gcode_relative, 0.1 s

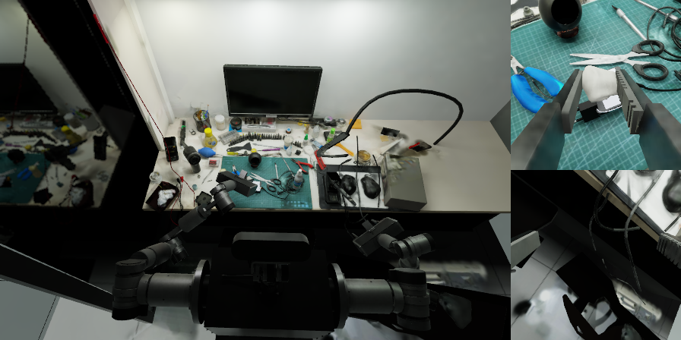R 312 -398 131, 57 0 -82, 49 -80 34, 92. L 554 84 112, 62 -34 -71, -47 -88 1, 26. Camera -147 21 1200, 57 3 -82, 3 -100 -1

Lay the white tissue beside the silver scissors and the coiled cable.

T2 G91 G1 X1.3 Y-2.6 Z-1.2 A0.0 B0.0 C0.0 S0.0
